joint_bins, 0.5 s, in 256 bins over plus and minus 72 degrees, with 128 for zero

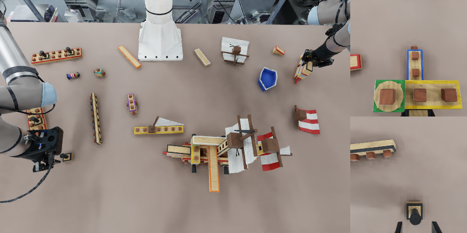R joints 57 -57 69 -73 126 -55, 659 -407 67, 0 0 -100, 99 14 0, 46. L joints -52 -61 -100 -123 -126 -183, 225 796 64, -23 17 -96, 57 82 1, 32. Camera 803 7 704, -42 7 -91, 6 100 5

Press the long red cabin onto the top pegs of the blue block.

126 129 122 135 127 130 136 128 128 128 128 128 128 0
